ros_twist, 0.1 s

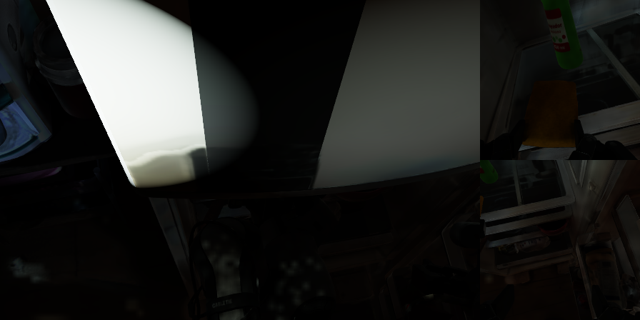R 243 -309 256, 48 0 -88, 0 -100 0, 89. L 444 -23 70, 81 24 -54, 11 -96 -26, 61. Camera 35 -14 1091, 39 2 -92, 6 -100 0

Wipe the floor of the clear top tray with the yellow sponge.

right_twist: {linear: {x: 0.000, y: 0.000, z: 0.000}, angular: {x: 0.00, y: 0.00, z: 0.00}}
right_gripper: {position: 0.089}
left_twist: {linear: {x: -0.003, y: -0.012, z: 0.023}, angular: {x: 0.31, y: 0.05, z: -0.22}}
left_gripper: {position: 0.021}
